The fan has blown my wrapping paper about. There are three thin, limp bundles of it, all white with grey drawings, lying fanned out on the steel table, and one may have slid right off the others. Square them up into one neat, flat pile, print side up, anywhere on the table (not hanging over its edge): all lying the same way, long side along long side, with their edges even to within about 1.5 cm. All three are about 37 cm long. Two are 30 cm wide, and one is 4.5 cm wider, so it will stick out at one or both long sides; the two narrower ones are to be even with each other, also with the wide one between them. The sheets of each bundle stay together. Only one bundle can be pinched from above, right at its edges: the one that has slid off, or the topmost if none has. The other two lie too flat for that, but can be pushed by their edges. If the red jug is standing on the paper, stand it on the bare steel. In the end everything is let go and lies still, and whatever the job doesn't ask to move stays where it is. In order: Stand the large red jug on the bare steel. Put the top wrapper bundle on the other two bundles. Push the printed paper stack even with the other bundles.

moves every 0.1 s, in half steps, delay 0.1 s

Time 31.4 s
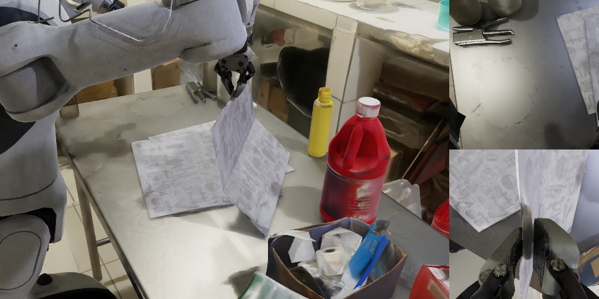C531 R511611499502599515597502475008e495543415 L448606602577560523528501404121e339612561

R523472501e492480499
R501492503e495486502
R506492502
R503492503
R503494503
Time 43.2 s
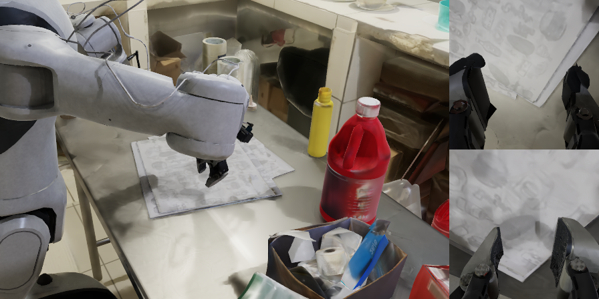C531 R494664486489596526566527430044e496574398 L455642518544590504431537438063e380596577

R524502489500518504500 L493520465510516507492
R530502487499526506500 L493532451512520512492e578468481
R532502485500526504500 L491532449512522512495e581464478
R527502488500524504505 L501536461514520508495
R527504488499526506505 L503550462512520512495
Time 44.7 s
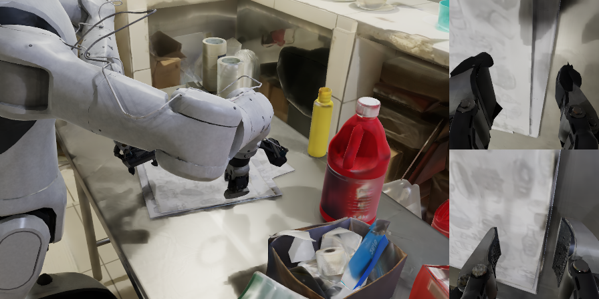C531 R508667480492595530531531410049e494578391 L453664500530595510410532470051e411584566

R505504498502504501500 L504510502504504500500
R505504498 L502512501
R505502498 L500508500
Le508486497
Le508486497
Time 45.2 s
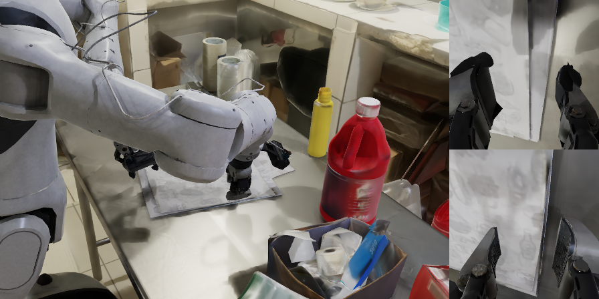C531 R509668480492595531529532410049e493578391 L453667499530595511409532472051e414580564

hold
hold
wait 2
R500508500 L501508498
R498516499 L501514498
R498518499 L500518500
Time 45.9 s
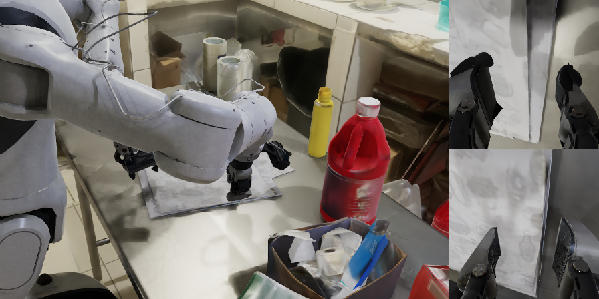C531 R510668480492595531528532410049e493578391 L453667499530595510409532472051e415579563

R497516501 L498516499e512488492
R498514499 L498514499e513482490
R498510499 L503506503
R498510499 L500508504
R499512502 L499510502
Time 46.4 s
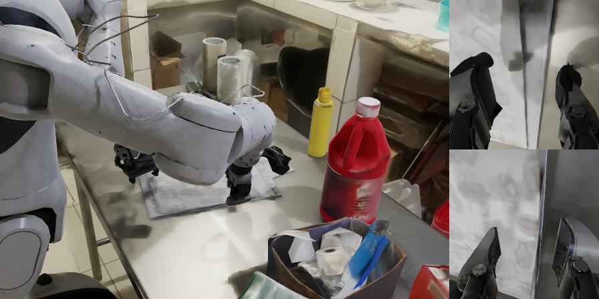C531 R509672479492595531528532410049e493580392 L453671499530595510409532472051e417577562

R497510501 L500510500
R497506501 L500506500e507490494
Le508488497
hold
hold
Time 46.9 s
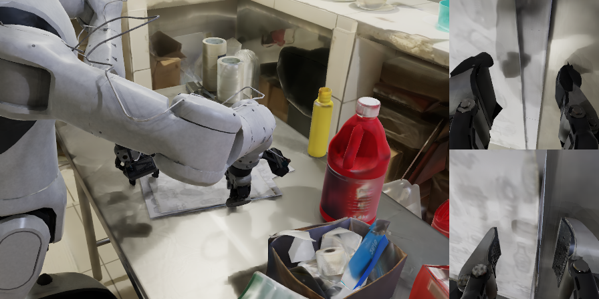C531 R509673480492595531528532410049e493580393 L453672499530595510409531472051e418577561

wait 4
R496500514 L510500502
R491500527 L521500507
R503498534499498502500 L527498514500496500500
R520498535499494502500 L528498516500492500500
R532498537500492500500 L527498518500492500500
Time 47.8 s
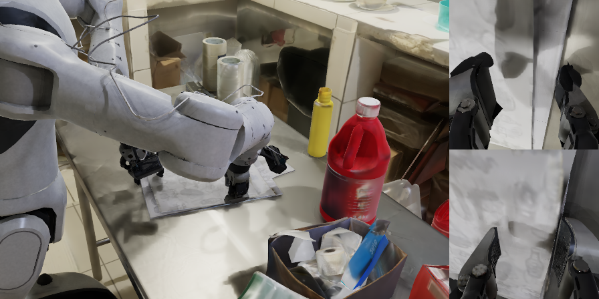C531 R509674484490595531529532410049e494581397 L456673500529595511410531471051e418576561

R532496537501492498500 L528498521500492500500
R530496537501492498500 L528498521500490500500
R531496535501492498500 L528498521501490498500
R530496537500492500500 L528500521501492498500
R530496537500492500500 L526500520498492499500
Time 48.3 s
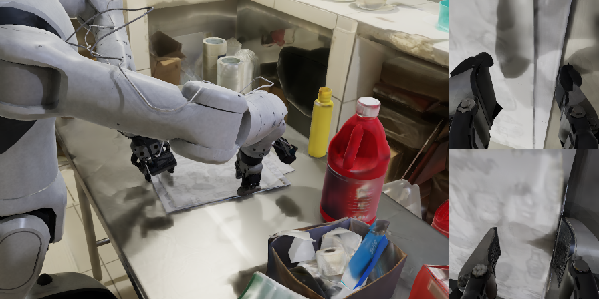C531 R515674492489595530535532412049e496581407 L462672504528595513412531465051e418576561

R532496537499492497500 L527500523498490499500
R531496535498492499500 L526498522500490500500
R519496521 L516498513
R518498519501496498500 L515500511500496500500
R517498520 L515500511500494500500
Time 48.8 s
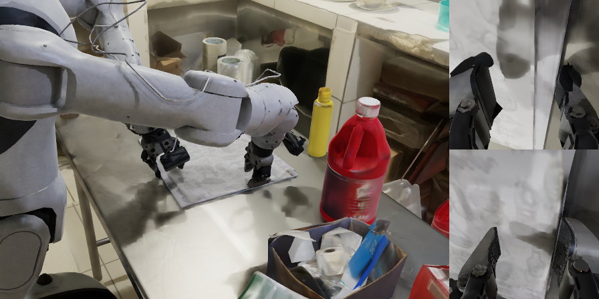C531 R522673501487595529541532415049e496581420 L468672509527595514414531459051e418576562

R517498522500496500500 L517500512501494498500
R510498513 L508500506
R509500510500496500500 L507500505
R509500508 L508500506500498500500
R509500510 L510500507500496500500
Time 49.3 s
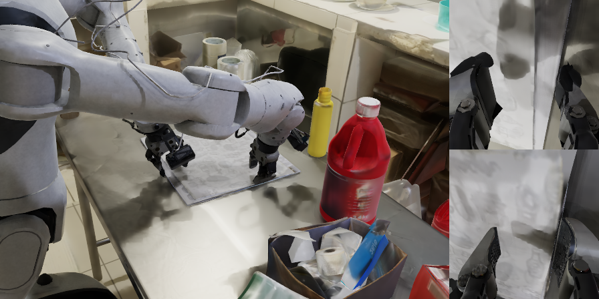C531 R526673505486595529544532416049e495582427 L470672511527595516416532456051e418576562

R507500509498498499500 L508500506
R507500509 L507500505500498500500e505492498
R507500509499496502500 L507500505500496500500e505492498
R506500507 L508498506
R503500503 L504500502
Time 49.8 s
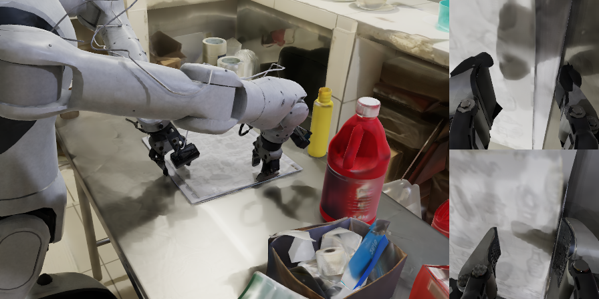C531 R528673507485595529546532417049e494582432 L472673512527595516417531454051e418575561

hold
hold
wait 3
R503498493 L494498498
R508496486 L486496492
R512470481 L482468490
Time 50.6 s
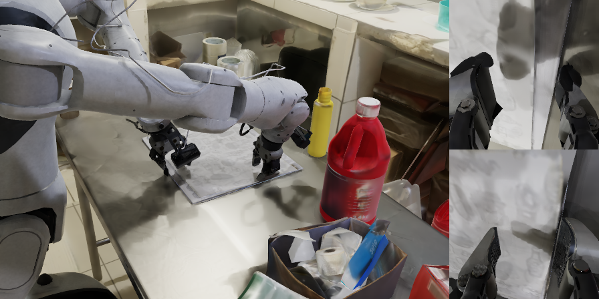C531 R528673507485595528546532417049e494582432 L472672512527595516417532453051e418574561

R512442483 L483442493
R504414484 L482418501
R494404482 L476408510
R480402476 L468408519
R470406474 L463412526
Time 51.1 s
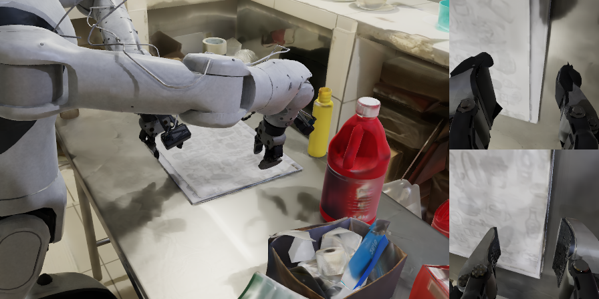C531 R527658501485595527546531417049e497574422 L466656512526595517417531453051e416567566

R478442484e503484451 L475448518e477452523
R494476498e500502480 L493480506e493472506
hold
hold
hold
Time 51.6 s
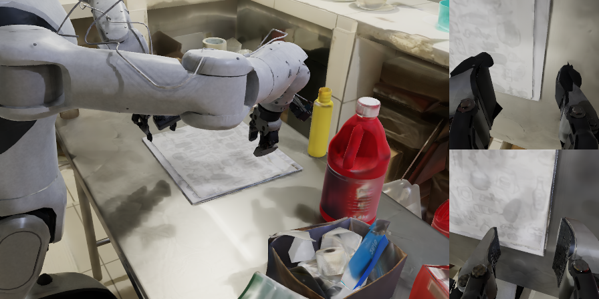C531 R524648499485595528546532417049e498570414 L463647515527595517417532453051e412559570

hold
hold
hold
hold
hold
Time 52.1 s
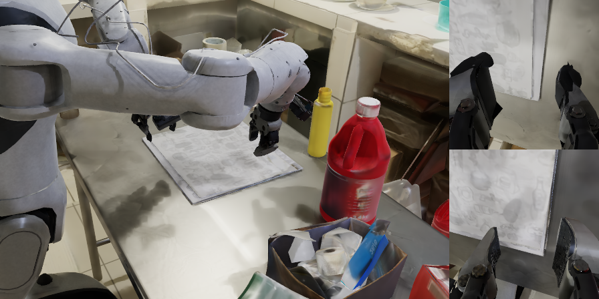C531 R524648499485595528546532417049e498570414 L462647515527595517417532453051e412559570

hold
hold
hold
hold
hold
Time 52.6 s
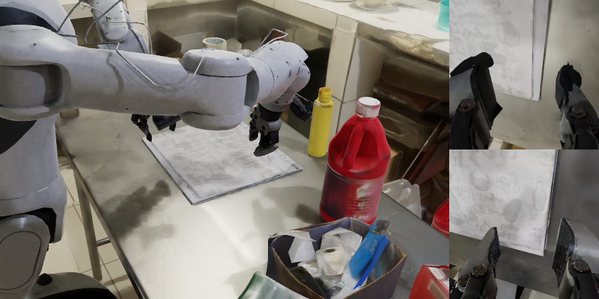C531 R524648499485595528546532417049e498570414 L462647515527595517417532453051e412559570

hold
hold
hold
hold
hold
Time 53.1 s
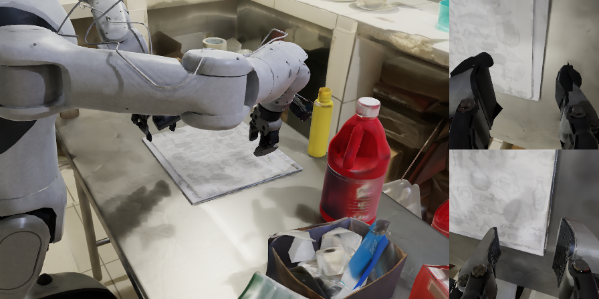C531 R524648499485595528546532417049e498570414 L462647515527595517417532453051e412559570

done
